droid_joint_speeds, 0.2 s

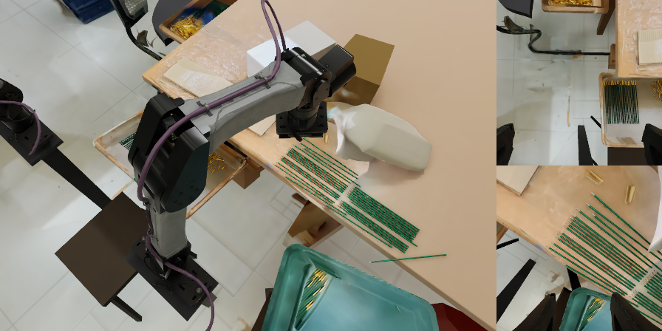R joints -10 105 93 -65 -6 -48, 391 -352 176, 24 7 -97, 61 -78 10, 38. L joints 13 75 91 -78 7 10, 282 343 317, 48 -1 -88, 1 -100 2, 90. Camera 12 -519 785, 35 29 -89, 64 -77 0

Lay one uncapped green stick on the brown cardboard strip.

[0.12, 0.94, 0.72, -0.09, 0.14, -0.97, 0.75, 0.00, 0.00, 0.00, 0.00, 0.00, 0.00, 0.00]
